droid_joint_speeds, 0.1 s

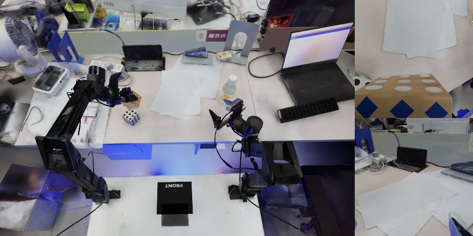R joints -3 82 14 65 -40 2, 341 -208 154, 80 60 -4, 60 -80 -7, 87. L joints -6 92 82 -53 33 -6, 375 175 181, 29 -57 -77, -19 -82 54, 57. Camera -143 -30 951, 48 1 -88, -3 -100 -2

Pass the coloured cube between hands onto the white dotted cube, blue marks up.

[-0.26, 0.02, -0.13, -0.05, 0.63, -0.13, 0.00, -0.27, 0.07, -0.01, 0.00, -1.04, 0.30, 0.82]
